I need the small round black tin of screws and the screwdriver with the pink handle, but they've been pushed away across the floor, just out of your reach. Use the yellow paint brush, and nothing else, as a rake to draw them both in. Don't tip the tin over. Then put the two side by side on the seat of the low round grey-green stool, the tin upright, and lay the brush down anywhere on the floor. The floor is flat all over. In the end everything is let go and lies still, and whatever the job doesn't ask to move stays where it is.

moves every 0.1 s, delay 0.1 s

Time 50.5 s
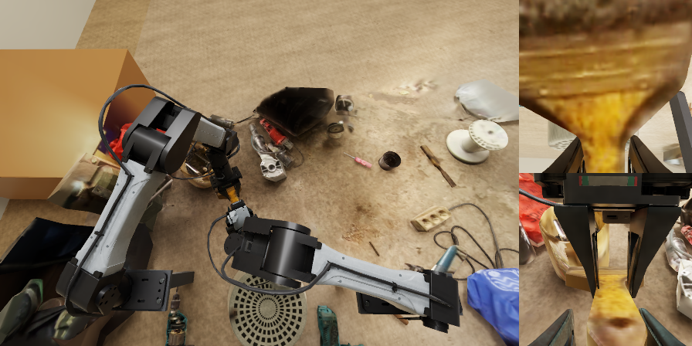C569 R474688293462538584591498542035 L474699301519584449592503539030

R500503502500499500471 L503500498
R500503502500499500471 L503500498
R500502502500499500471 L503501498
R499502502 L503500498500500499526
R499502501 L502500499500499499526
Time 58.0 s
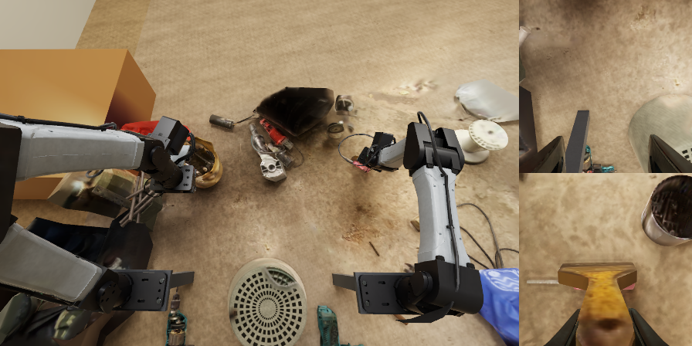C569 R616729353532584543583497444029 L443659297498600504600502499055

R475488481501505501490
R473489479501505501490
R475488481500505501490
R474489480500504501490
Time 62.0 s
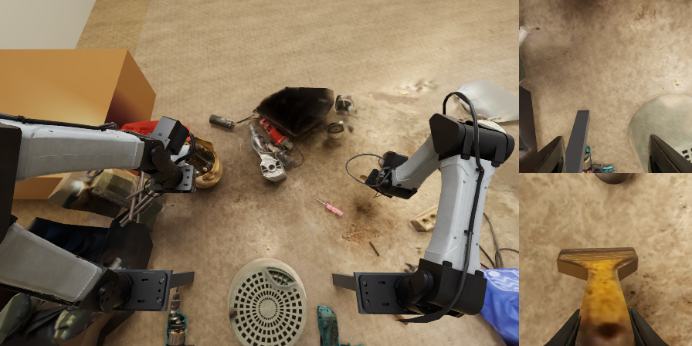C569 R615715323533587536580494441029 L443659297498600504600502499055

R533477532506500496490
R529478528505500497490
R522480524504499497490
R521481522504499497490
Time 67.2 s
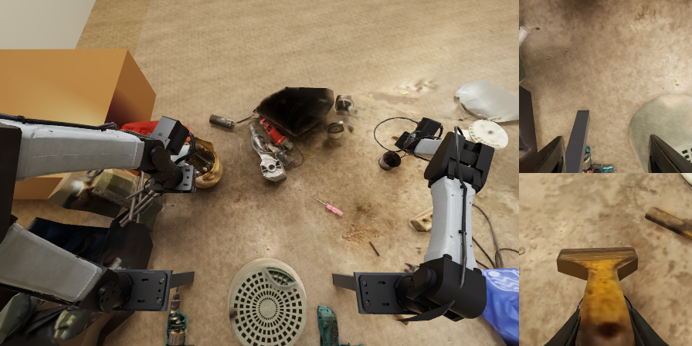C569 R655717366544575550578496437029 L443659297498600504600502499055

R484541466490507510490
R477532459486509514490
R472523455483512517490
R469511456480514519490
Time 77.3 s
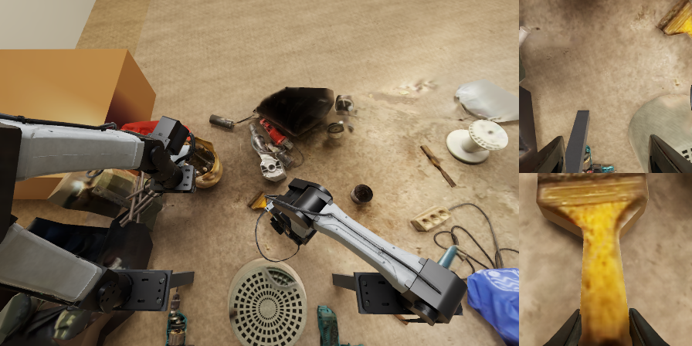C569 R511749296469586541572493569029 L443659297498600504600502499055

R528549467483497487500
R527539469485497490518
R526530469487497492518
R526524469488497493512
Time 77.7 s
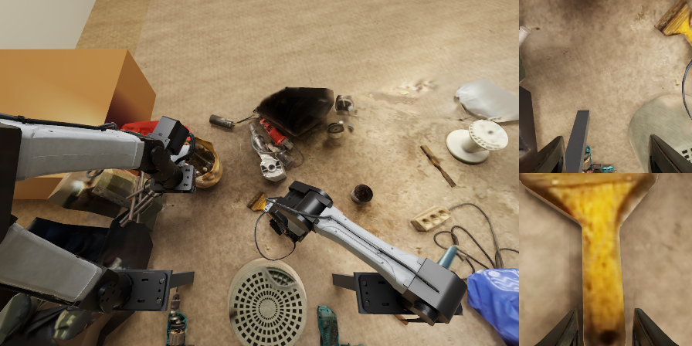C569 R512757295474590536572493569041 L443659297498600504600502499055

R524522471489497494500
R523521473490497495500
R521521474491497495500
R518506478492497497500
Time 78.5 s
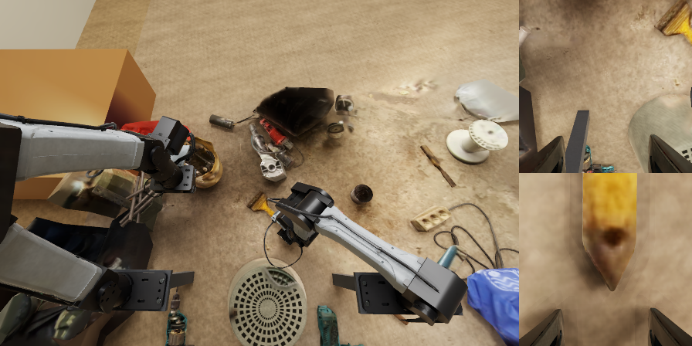C569 R524759282483596521568496573059 L443659297498600504600502499055

R507467532501492503500
R514477529501491502500
R525483520498490499500
R530486514497490497500
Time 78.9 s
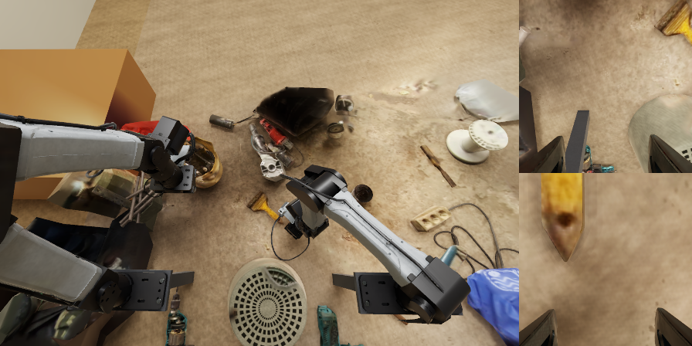C569 R532752288484597518566497575063 L443659297498600504600502499055

R531486516496490497500
R532486518496490497500
R533485519496490496500
R534485517495490496500
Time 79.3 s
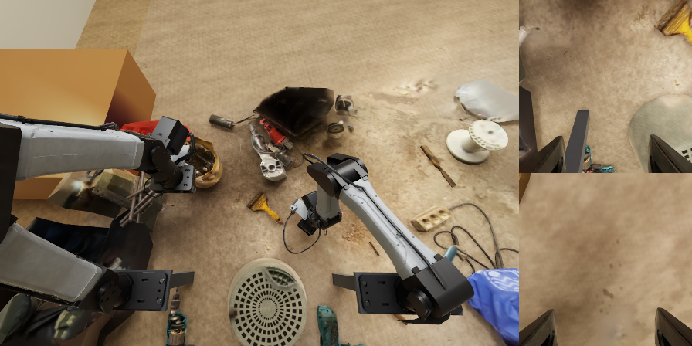C569 R545751291488598513562498578063 L443659297498600504600502499055

R536485515494490496500
R537486513494490496500
R538486513494491495500
R537486516494491495500
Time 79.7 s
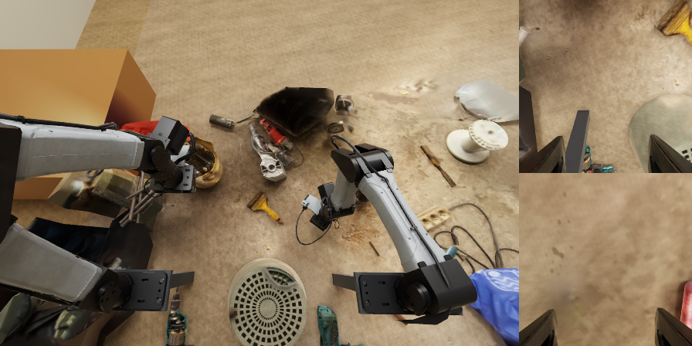C569 R558749293492599506559499581063 L443659297498600504600502499055

R537486519495492495500
R536486522496492495500
R528487521497493496500
R524487519497494496500
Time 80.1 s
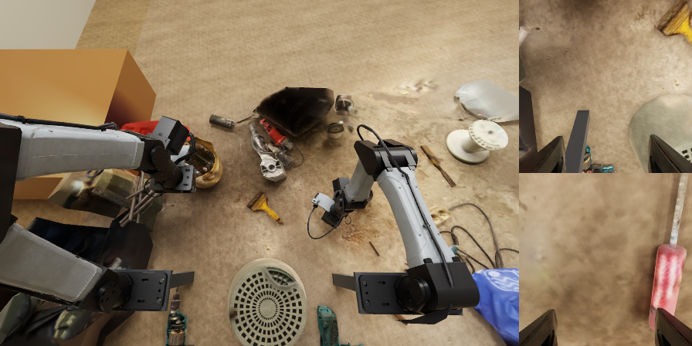C569 R569748295494600500556503583063 L443659297498600504600502499055

R520487516498495496500
R520487516498497496500
R518487517499498496500
R516488518500498496500
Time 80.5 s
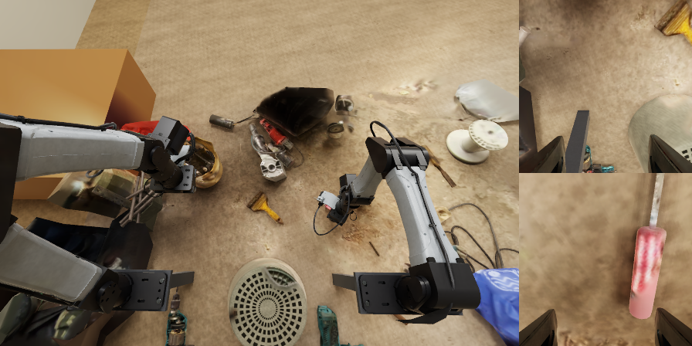C569 R575748296496600497553505585063 L443659297498600504600502499055

R512488518500498497500
R511488518501499497500
R511488520502500497500
R512488521502501497500
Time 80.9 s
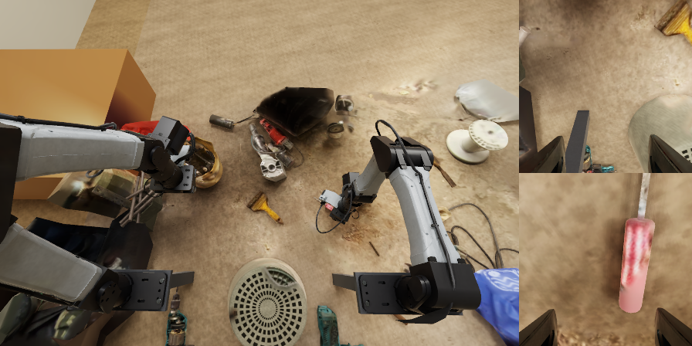C569 R577748297497600497553505585063 L443659297498600504600502499055

R512488522503502497500
R510488521503501497500
R508488518502501497500
R507488518502500498500
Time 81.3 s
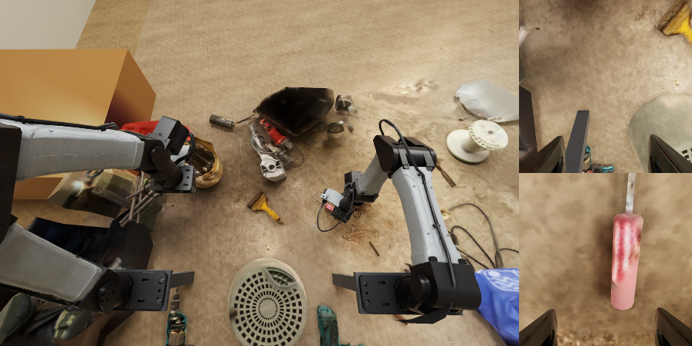C569 R579748298497600498554504584063 L443659297498600504600502499055

R506488518
R506488518
R506488518
R505489516
R504493510
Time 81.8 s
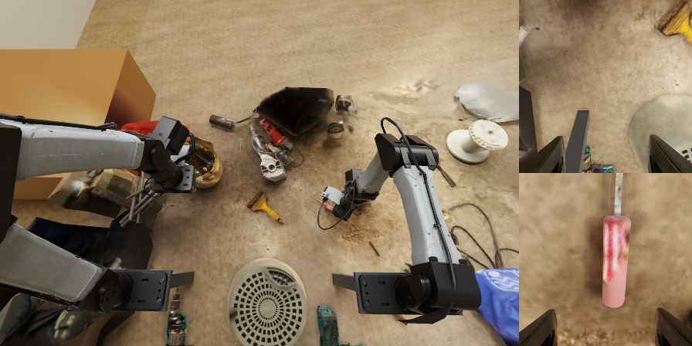C569 R579746302498600499554502584063 L443659297498600504600502499055

R502498501
R500501495
R500502494
R500502495
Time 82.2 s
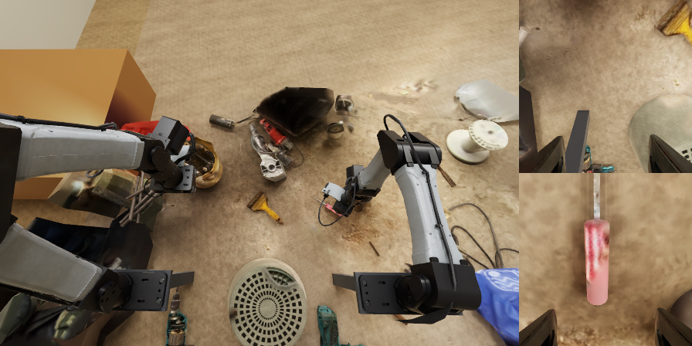C569 R580744304499600500554501584063 L443659297498600504600502499055

R500502496
R499502497
R499502497
R499502497
R499502497
R499502497
R499502497
R499501497
R499501497
R499501497
R499501497
R499501497
R499501497
R498507496499502500500
R496512496499504500500
R495523494498504500500
R495532494498504500500
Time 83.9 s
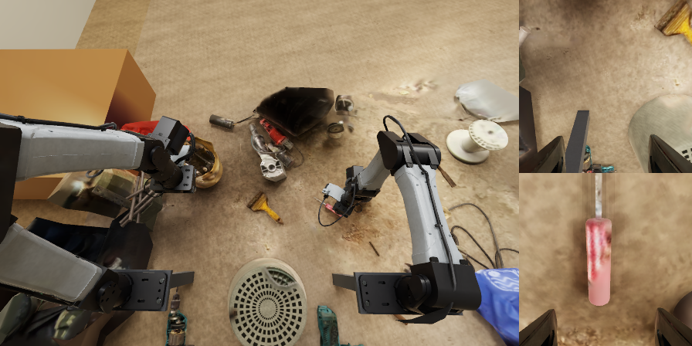C569 R580746304499600500555501584063 L443659297498600504600502499055

R496533495498502500500
R496530493
R497524494
R497521496
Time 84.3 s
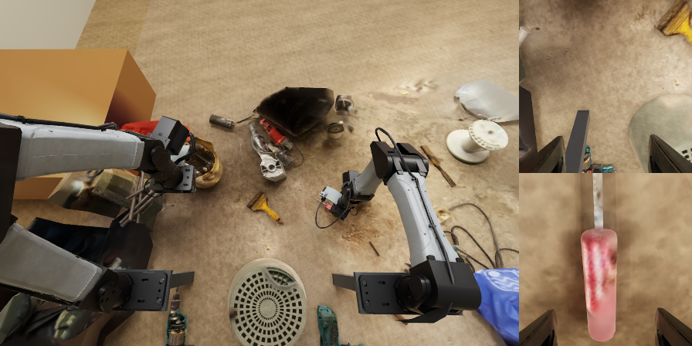C569 R580756303499600500556501583063 L443659297498600504600502499055

R497517499499501500500
R497515500
R497509498499501500460
R497506497499501500460
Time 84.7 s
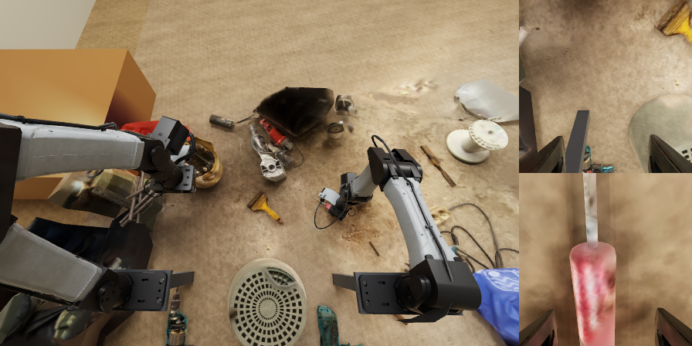C569 R580761304499600501556500583054 L443659297498600504600502499055

R497503495499501500460
R497503496499500500475
R497503497499500500480
R497502497499500500480
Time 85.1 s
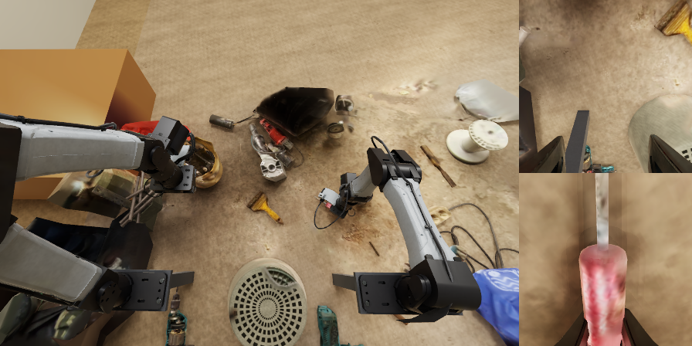C569 R580761304499600500556500583021 L443659297498600504600502499055

R497502497499500500480
R497494497
R497486497
R494468496
R491452501500498500490
R488435520505497500490
R485427540511496499490
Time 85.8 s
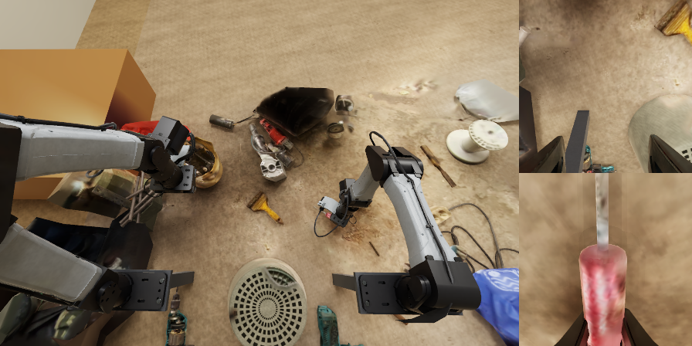C569 R577755290498599488555511583021 L443659297498600504600502499055

R489446547514498499490
R486448540513498500490
R482448523509498500490
R473440508506496500490
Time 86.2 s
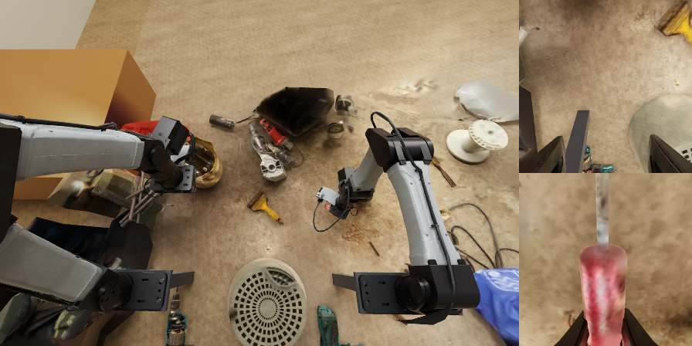C569 R572738297499600494551505586021 L443659297498600504600502499055

R465437510507495500490
R459441516509495501490
R455444515509495501490
R452447511508496501490
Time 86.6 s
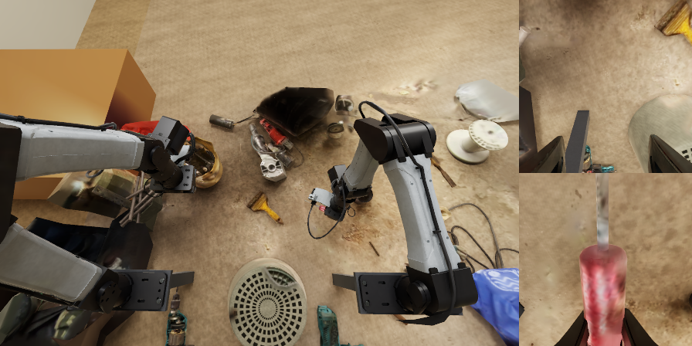C569 R561721292500600494544506590021 L443659297498600504600502499055

R450449505506496501490
R449449499504497501490
R451448495502497501490
R468462497
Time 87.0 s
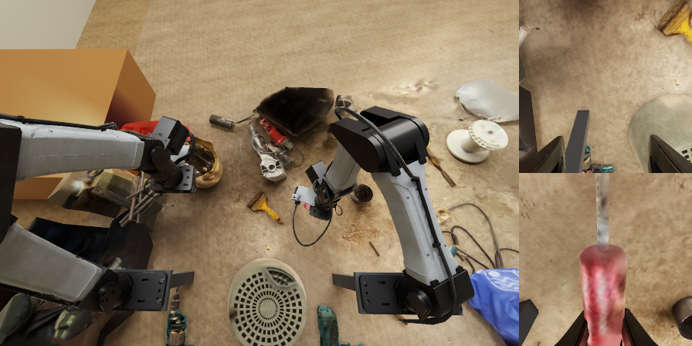C569 R544707291499600499534501594021 L443659297498600504600502499055

R485475500
R499487500500504500490
R503490501500504500490
R501490504501503500490
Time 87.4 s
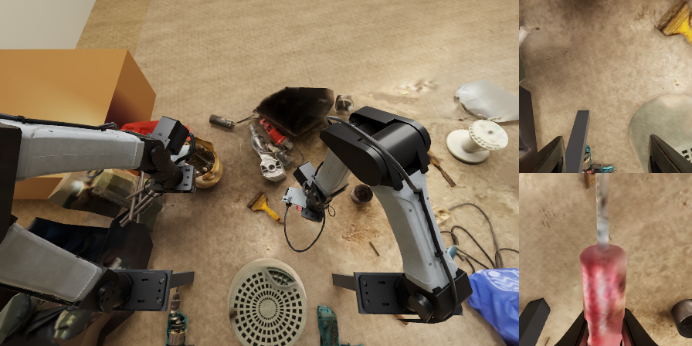C569 R538702289500600498533502594021 L443659297498600504600502499055

R500490507
R499491508
R499492508
R500496505
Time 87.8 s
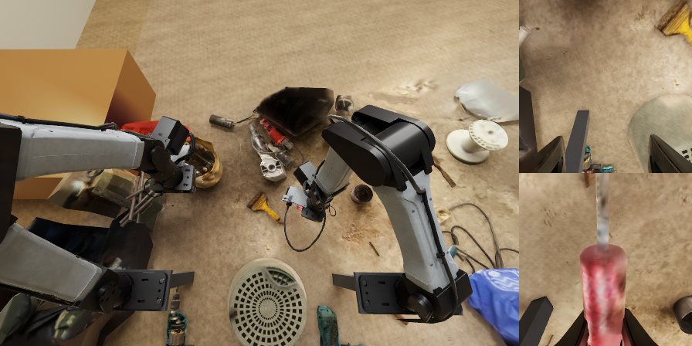C569 R538700289500600498534502594021 L443659297498600504600502499055

hold
hold
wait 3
R496500486500498500490
R491500473500496500490
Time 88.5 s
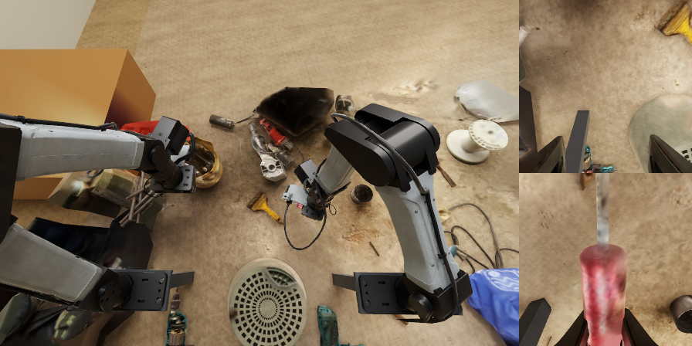C569 R539699290500600499535501594021 L443659297498600504600502499055

R483499455501494501490
R473498446502491502490
R466498446505491505490
R462498449506493506490
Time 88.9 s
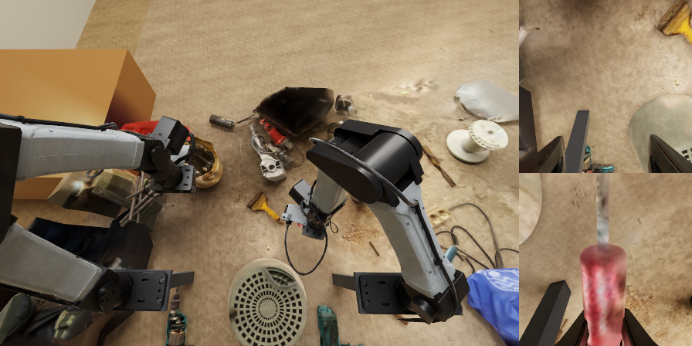C569 R538699272505600494527504596021 L443659297498600504600502499055

R460498450506495508490
R460498447505496508490
R460498445504497508490
R461498441503498508490
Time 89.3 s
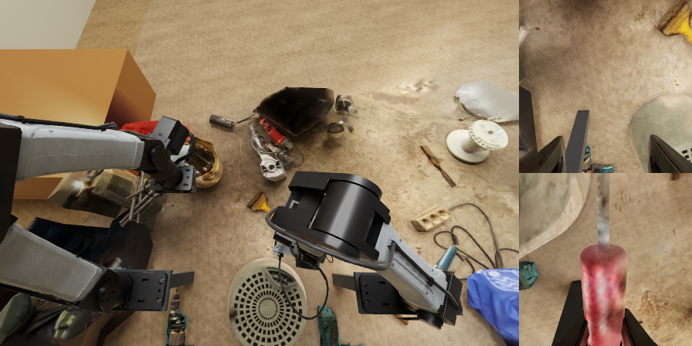C569 R530699251506600497514502599021 L443659297498600504600502499055

R463498439502498507490
R464498437501499506490
R464498435500499506490
R465498434499499504490
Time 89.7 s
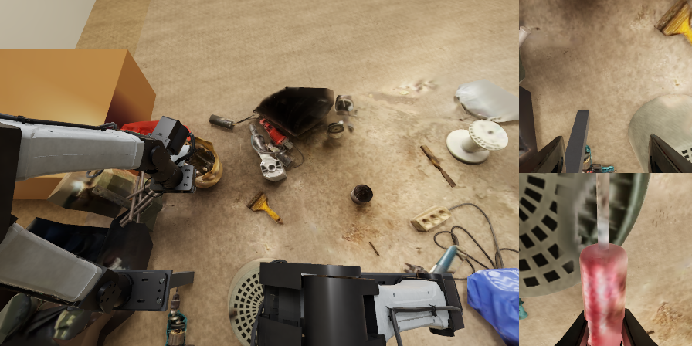C569 R522698231503600500503500600021 L443659297498600504600502499055

R470504437499500503490
R477509441499501501490
R485521450
R493534458500503497490
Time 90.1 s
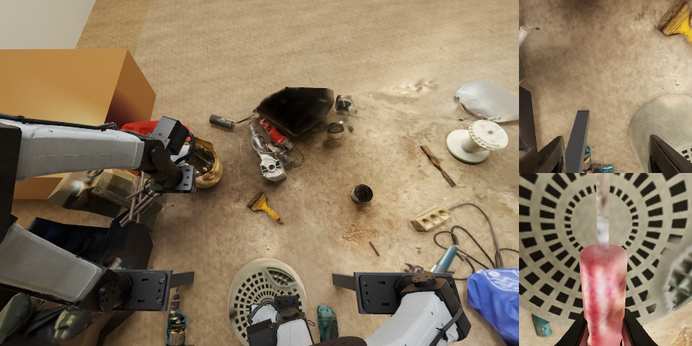C569 R510698210496600499497501600021 L443659297498600504600502499055

R506539477501503494490
R512535491501503494490
R512526499501502495490
R508522499500501497490
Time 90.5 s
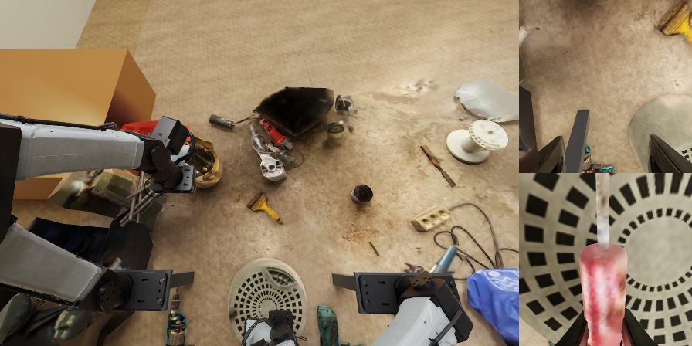C569 R508707202498600500500500600021 L443659297498600504600502499055

R505517498
R505514497
R504511497499500499522
R504511497499499499522
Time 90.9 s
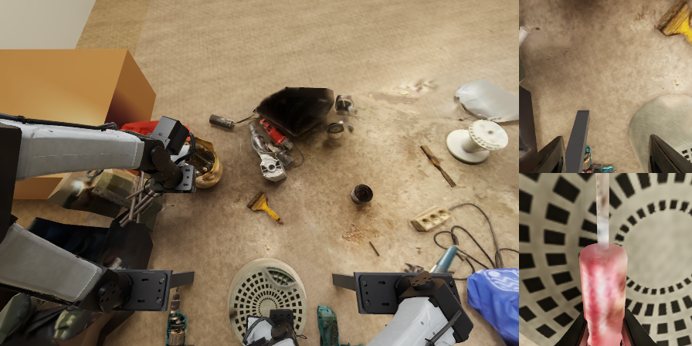C569 R509709203499600500501500600022 L443659297498600504600502499055

R504511497499499499519
R504511497
R504509497
R501505496
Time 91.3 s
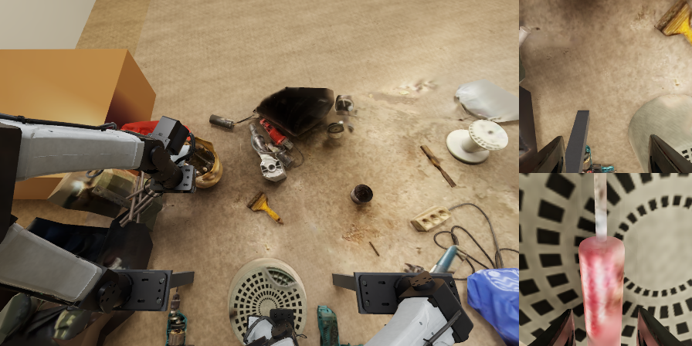C569 R510711203501600501501499600041 L443659297498600504600502499055

R498490497
R496477499
R498463508499501502540
R496449514499503502540
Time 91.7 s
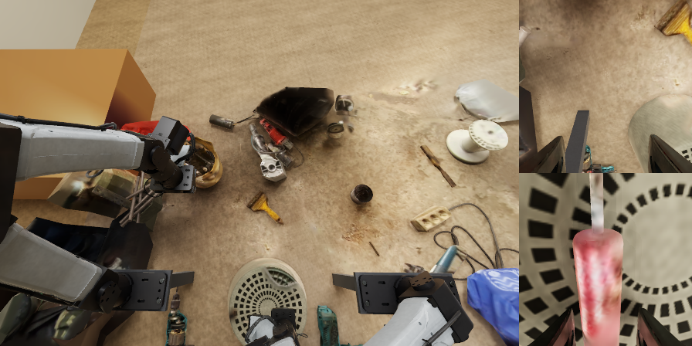C569 R511710203501600501501499600051 L443659297498600504600502499055

R497456532499509502537
R502470550500514501517
R510486566501518500509
R513494570501519500500
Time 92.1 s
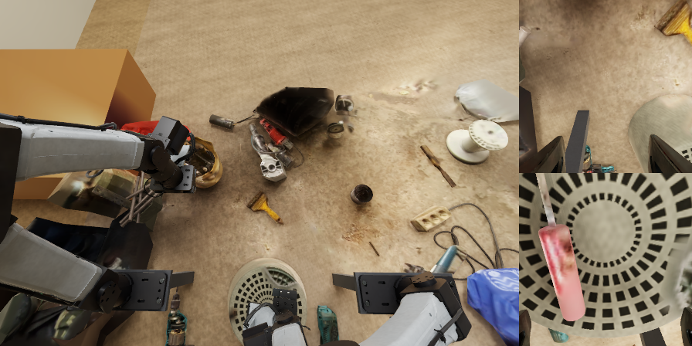C569 R511699214499600500513500599097 L443659297498600504600502499055

R507495569500519503500
R500496569500518506500
R498497569501517507500
R501498570502517506500
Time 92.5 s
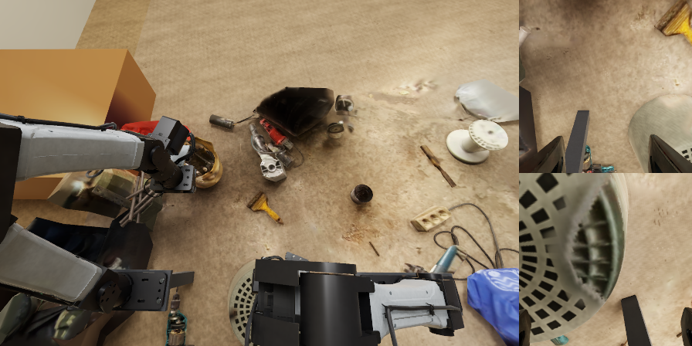C569 R516700238501600500540499592097 L443659297498600504600502499055

R507499570502516504500
R510500570502516503500
R510502571502517502500
R510503571501517501500
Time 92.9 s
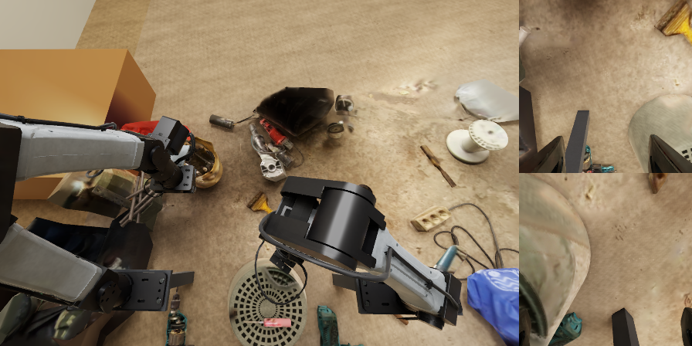C569 R518700262496600502562500579097 L443659297498600504600502499055

R518505565500517499500
R526505558498517497500
R538508546496517496500
R545510539496518496500
